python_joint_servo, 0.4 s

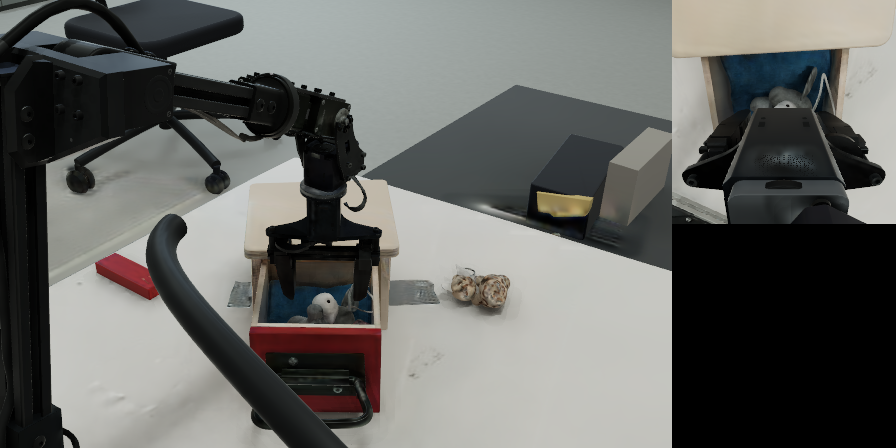R joints 5 9 14 1 65 -32, 321 29 106, 2 1 -100, 59 -81 0, 56. Camera -153 -352 512, 69 53 -49, 61 -79 0
arm.servo_j([0.087, 0.150, 0.252, 0.024, 1.128, -0.556])
arm.gripper.move(0.056)

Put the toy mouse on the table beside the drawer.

arm.servo_j([0.094, 0.235, 0.304, 0.024, 1.001, -0.549])
arm.gripper.move(0.055)
